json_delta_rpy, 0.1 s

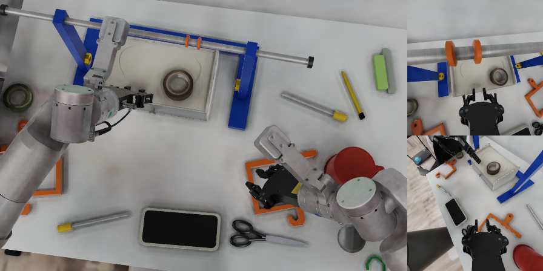R 311 -66 130, 24 58 -78, 84 -52 -13, 25. L 461 200 103, 48 -18 -86, -13 -98 14, 24. Camera 129 14 1100, 25 3 -97, 13 -99 0

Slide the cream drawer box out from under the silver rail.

{"right": {"position": {"x": 20.8, "y": 12.1, "z": 4.2}, "rotation": {"roll": 0.9, "pitch": 0.3, "yaw": -4.6}, "grip": 0.34}, "left": {"position": {"x": 8.6, "y": 8.4, "z": 0.9}, "rotation": {"roll": 0.6, "pitch": 1.2, "yaw": 0.7}, "grip": 0.35}}
